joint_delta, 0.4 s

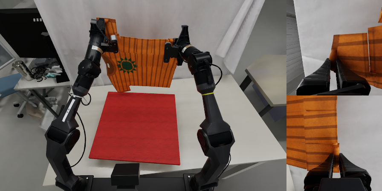R joints 13 102 -129 -1 45 -85, 499 -192 529, 96 18 -22, 23 -2 97, 11. L joints -23 110 -129 82 14 24, 524 127 612, 92 -14 37, 39 12 -91, 12. Camera -100 -50 889, 63 1 -78, -1 -100 -3

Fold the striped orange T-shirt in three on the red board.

R499500499498497503489 L499500499505500496488
